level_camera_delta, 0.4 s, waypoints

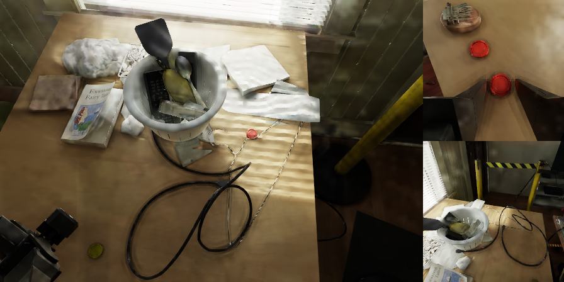R -411 749 144, -47 81 36, 59 -1 81, 42. Camera 765, 0 87 49, 100 0 0

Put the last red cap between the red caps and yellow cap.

R500480500500500500501
